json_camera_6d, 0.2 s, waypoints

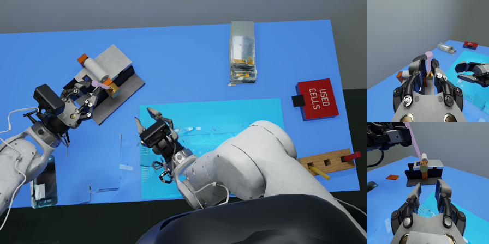R -109 -18 932, -63 -74 25, 78 -61 16, 35. L -218 -86 856, 69 -71 13, 73 68 -11, 9. Camera 1005, 0 -25 -97
{"right": {"position": [-0.109, -0.018, 0.932], "rotation": [-0.035, -0.292, -0.956, 0.776, -0.611, 0.158], "gripper": 0.035}, "left": {"position": [-0.218, -0.086, 0.856], "rotation": [0.009, -0.168, -0.986, 0.726, 0.679, -0.109], "gripper": 0.009}}

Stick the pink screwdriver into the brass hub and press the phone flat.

{"right": {"position": [-0.109, -0.018, 0.931], "rotation": [-0.034, -0.292, -0.956, 0.775, -0.611, 0.159], "gripper": 0.035}, "left": {"position": [-0.218, -0.087, 0.863], "rotation": [0.012, -0.174, -0.985, 0.726, 0.679, -0.111], "gripper": 0.000}}
